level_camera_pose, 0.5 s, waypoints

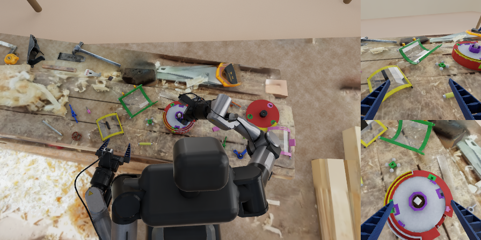R 22 1148 415, -55 79 27, 48 3 87, 101. L -295 1141 241, 22 28 93, 97 1 -23, 101. Camera 1271, 1 95 30, 100 -1 0
R506787354445579527548503587101 L426785310522528593597501477101

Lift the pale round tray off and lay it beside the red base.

R506793349455587522543500590101
